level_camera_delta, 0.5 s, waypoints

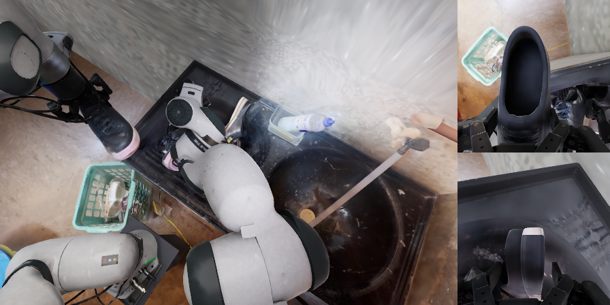R -132 763 473, -3 84 54, 85 -27 46, 77. L -380 541 327, 1 100 0, 73 0 69, 77. Camera 1572, 1 94 35, 100 -1 0

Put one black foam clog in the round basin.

R496505509502498499460 L500500500500500500460
